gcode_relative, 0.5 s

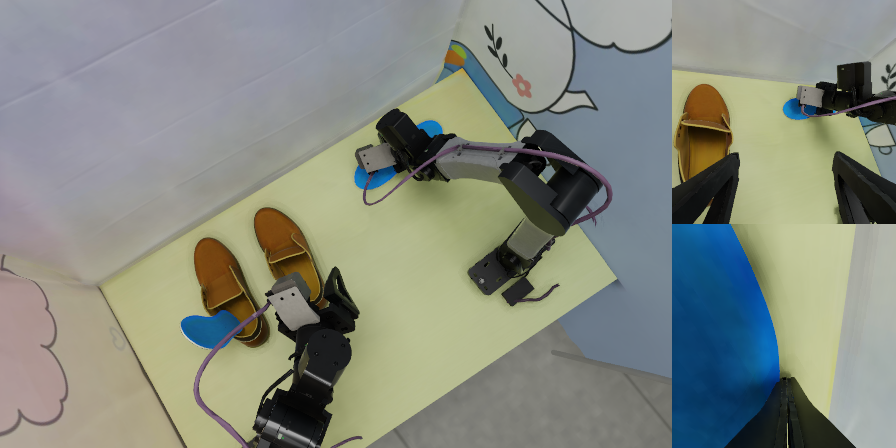R 376 -264 13, 53 -10 -84, 83 -13 54, 0. L 197 57 290, 65 -53 -55, -26 -83 49, 61. Camera 160 53 1051, 13 -10 -99, -60 -80 0

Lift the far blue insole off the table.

T1 G91 G1 X-9.3 Y1.6 Z0.9 A0.2 B1.8 C0.2 S0.0
T2 G91 G1 X0.0 Y0.0 Z0.0 A0.0 B0.0 C0.0 S60.0
